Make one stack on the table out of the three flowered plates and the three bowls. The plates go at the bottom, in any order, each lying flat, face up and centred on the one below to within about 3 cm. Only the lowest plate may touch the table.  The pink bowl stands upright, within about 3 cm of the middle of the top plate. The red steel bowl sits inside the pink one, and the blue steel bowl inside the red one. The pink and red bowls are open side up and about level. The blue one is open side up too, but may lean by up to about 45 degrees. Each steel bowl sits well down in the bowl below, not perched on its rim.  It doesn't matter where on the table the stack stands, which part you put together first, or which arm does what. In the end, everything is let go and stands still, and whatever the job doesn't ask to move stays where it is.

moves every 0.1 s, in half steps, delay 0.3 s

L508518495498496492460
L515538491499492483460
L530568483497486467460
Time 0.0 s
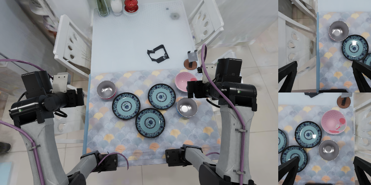C569 R564651312496589546600500508090 L428649302495588547600502507090

L541580481502482456479
L551592480505476444489
L558602483507472436500
L563608486508470432500
L566608490509468430500
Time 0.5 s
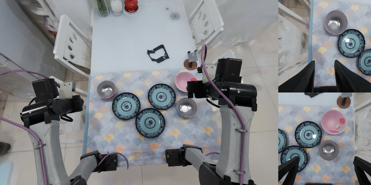C569 R564651312496589546600500508090 L432663297505591540598488515031

L566606497510468428500
L564604500510468428500
L563594509512468429500
L562584518513470435500
L557564534515476446500
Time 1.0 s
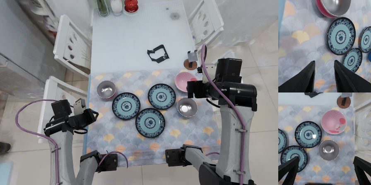C569 R564651312496589546600500508090 L443691288533586539580453537031

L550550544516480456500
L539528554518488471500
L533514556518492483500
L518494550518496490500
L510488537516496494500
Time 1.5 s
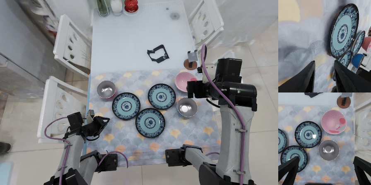C569 R564651312496589546600500508090 L455712285552573544552431551031

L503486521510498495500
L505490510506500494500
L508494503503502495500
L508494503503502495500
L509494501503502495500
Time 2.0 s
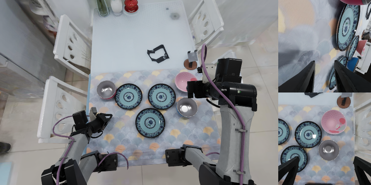C569 R564651312496589546600500508090 L457713292553568551548427548031

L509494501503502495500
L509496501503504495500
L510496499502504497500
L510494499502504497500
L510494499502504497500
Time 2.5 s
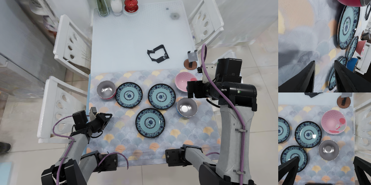C569 R564651312496589546600500508090 L456713292553567551547426548031

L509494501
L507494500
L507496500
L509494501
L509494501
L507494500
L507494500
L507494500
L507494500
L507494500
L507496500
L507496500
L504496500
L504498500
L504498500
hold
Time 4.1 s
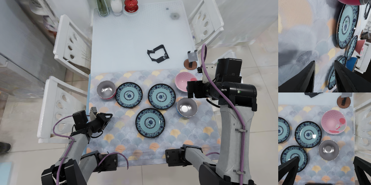C569 R564651312496589546600500508090 L457713292554567551547426548031

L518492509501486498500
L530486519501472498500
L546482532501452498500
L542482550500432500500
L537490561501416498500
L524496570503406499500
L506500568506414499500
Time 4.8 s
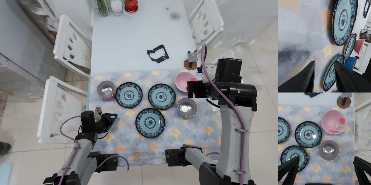C569 R564651312496589546600500508090 L466712292552567553545426549031

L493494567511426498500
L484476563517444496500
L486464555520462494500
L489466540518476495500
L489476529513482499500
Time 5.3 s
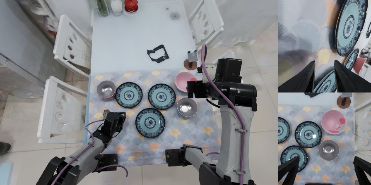C569 R564651312496589546600500508090 L475717296529572562529431566031

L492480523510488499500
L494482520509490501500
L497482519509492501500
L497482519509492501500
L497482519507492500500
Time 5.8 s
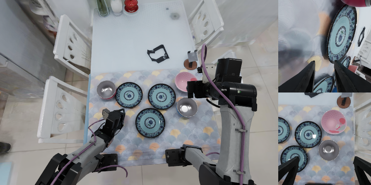C569 R564651312496589546600500508090 L474714300523569568521428566031

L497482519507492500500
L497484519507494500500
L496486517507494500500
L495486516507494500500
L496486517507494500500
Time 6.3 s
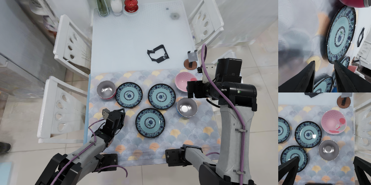C569 R564651312496589546600500508090 L474714300523569569520427566031

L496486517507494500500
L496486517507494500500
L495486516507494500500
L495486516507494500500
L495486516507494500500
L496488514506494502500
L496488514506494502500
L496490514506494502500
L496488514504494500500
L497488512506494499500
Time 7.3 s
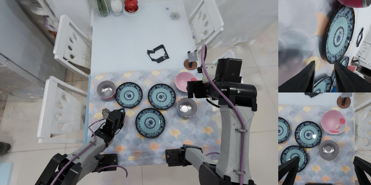C569 R564651312496589546600500508090 L474714301523568569520427565031

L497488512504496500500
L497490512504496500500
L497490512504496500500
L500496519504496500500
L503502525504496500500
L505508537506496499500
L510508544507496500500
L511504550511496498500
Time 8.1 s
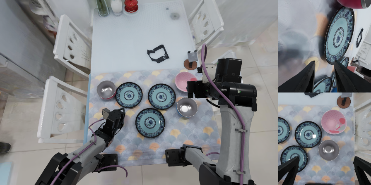C569 R564651312496589546600500508090 L474714301522568569520427565031

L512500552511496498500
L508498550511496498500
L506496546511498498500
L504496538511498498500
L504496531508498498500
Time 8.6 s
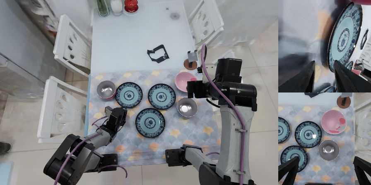C569 R564651312496589546600500508090 L476720306521570568520428567031

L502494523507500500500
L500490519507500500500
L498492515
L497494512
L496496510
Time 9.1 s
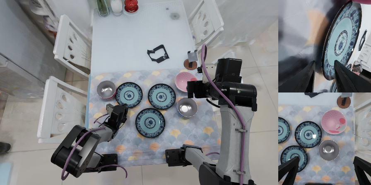C569 R564651312496589546600500508090 L477721310522568570519427565031

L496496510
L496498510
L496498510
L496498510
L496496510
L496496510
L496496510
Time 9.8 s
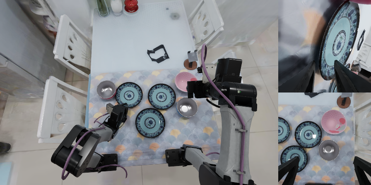C569 R564651312496589546600500508090 L477720311522567571518426565031

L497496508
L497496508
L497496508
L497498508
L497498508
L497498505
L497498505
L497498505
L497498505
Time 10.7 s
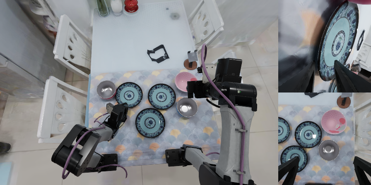C569 R564651312496589546600500508090 L477720311522567571519426564031

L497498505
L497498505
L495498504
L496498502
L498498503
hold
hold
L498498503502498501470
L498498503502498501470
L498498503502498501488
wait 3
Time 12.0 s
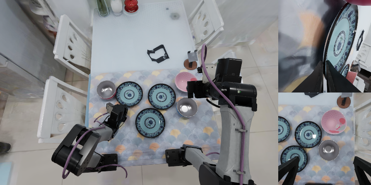C569 R564651312496589546600500508090 L477720312522566571519425564004

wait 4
L510484499
L522468495
L532446494500518500497
L539428491499540497497
L537410498503556495497
L537402498504570493497
